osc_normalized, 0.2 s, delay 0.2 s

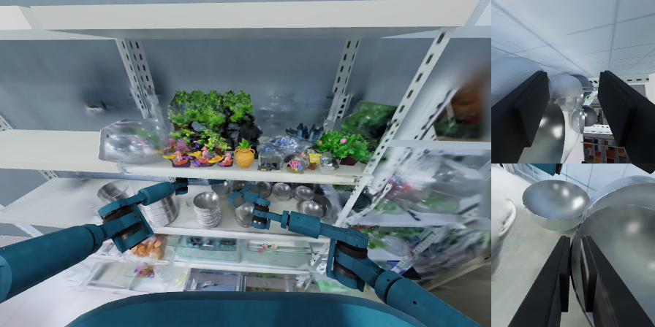R 654 63 93, 71 42 -56, 57 -81 12, 8. L 758 60 150, 42 -87 -27, -6 -32 95, 39. Base. Camera 58 1 712, 81 0 -58, 1 -100 0

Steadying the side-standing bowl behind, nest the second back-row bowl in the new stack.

[-0.051, -0.008, 0.046, 0.000, 0.000, 0.000, 1.00, 0.000, 0.000, 0.000, 0.000, 0.000, 0.000, -0.11, 0.000, 0.000, 0.000]
